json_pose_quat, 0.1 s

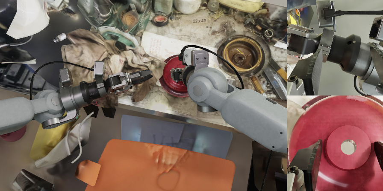R 597 -34 54, 47 17 -86, 34 -94 0, 52. L 497 62 196, 47 -88 9, -17 0 98, 45. Camera 118 -8 1098, 33 7 -94, 22 -98 0
{"right": {"position": [0.597, -0.034, 0.054], "rotation": [0.045, -0.951, -0.166, -0.257], "gripper": 0.052}, "left": {"position": [0.497, 0.062, 0.196], "rotation": [0.700, 0.666, 0.112, 0.231], "gripper": 0.045}}

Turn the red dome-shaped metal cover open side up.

{"right": {"position": [0.596, -0.033, 0.052], "rotation": [0.042, -0.952, -0.167, -0.252], "gripper": 0.010}, "left": {"position": [0.497, 0.061, 0.196], "rotation": [0.700, 0.666, 0.113, 0.232], "gripper": 0.044}}
